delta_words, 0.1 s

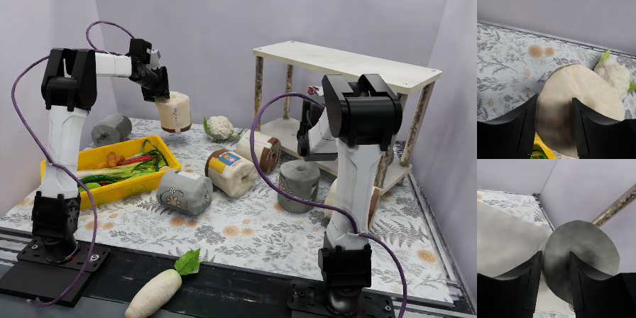R 318 415 843, 73 4 69, 60 -52 -61, 35. L -266 423 1127, 20 54 82, 97 -21 -9, 40. Camera 597, 0 52 86, 100 0 0

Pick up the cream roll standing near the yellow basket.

R right 0 tipaway 0 close 35 L down 4 near 1 tipnear 1 tipleft 1 close 40
